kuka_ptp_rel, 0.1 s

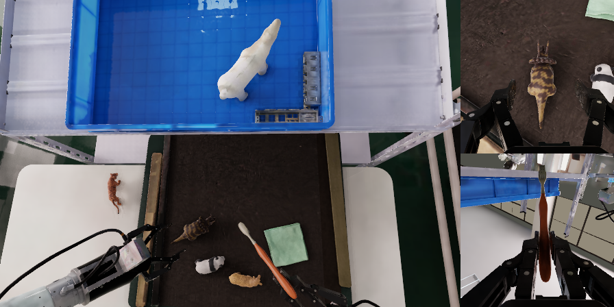R joints 19 -52 -48 63 11 -63 96, 352 -35 321, 66 75 6, -74 66 -16, 13. L joints -53 30 60 -64 45 42 5, 396 221 137, 42 -58 -70, -81 -58 0, 68. Camera 446 8 895, 23 11 -97, 7 -99 -10

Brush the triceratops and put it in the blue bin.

R: GRIP(0.0)
L: PTP_REL {A1 0.10, A2 0.58, A3 -0.12, A4 0.79, A5 0.00, A6 0.15, A7 0.40}
L: GRIP(67.8)
